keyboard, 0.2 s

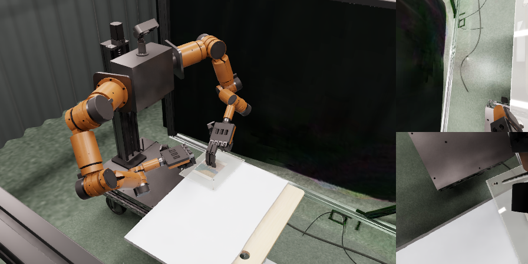R -77 1278 1557, 12 95 29, -98 7 20, 0, tips -93 -89 131, -85 -94 128, -43 -76 100, -37 -90 42, -19 -109 34. L 130 1319 1742, 16 91 39, 25 35 -90, 151, tips -95 46 167, -185 204 102, -161 229 98, -37 91 43, -18 109 35. Camera 1351, 0 56 83, 100 0 0

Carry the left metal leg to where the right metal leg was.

R> f3 w1
